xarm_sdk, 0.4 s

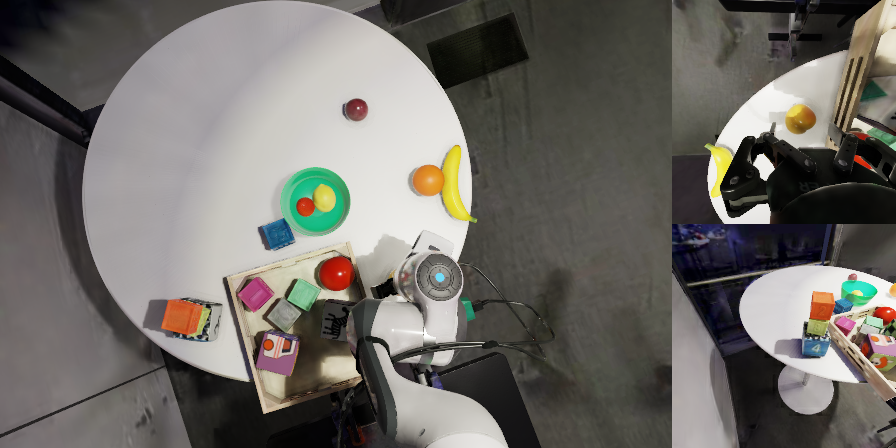R 437 -128 65, 1 3 -100, -1 100 3, 88. Camera 471 9 1160, 12 -4 -99, -34 -94 0
arm.set_servo_cartesian([437.5, -128.2, 65.5, 178.5, 0.6, -179.6])
arm.set_gripper_position(850)

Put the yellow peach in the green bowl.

arm.set_servo_cartesian([441.2, -130.6, 12.8, 179.9, 0.1, -179.1])
arm.set_gripper_position(807)
